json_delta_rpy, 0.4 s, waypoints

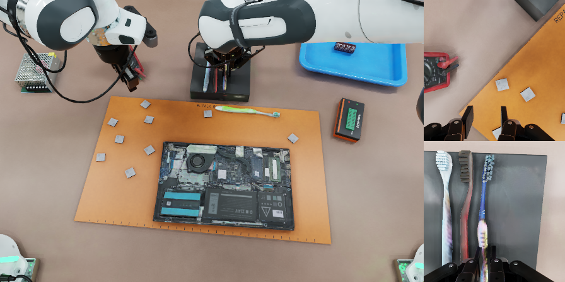R 535 -27 59, -1 0 -100, 0 -100 0, 14. L 459 247 102, 0 0 -100, -78 -63 0, 40. Camera -8 8 709, 43 1 -90, 2 -100 0

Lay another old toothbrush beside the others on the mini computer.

{"right": {"position": {"x": 2.2, "y": 0.9, "z": -1.0}, "rotation": {"roll": 0.0, "pitch": -0.4, "yaw": -0.2}, "grip": 0.01}, "left": {"position": {"x": 2.1, "y": -1.1, "z": -0.7}, "rotation": {"roll": 0.1, "pitch": 0.1, "yaw": 0.0}, "grip": 0.46}}
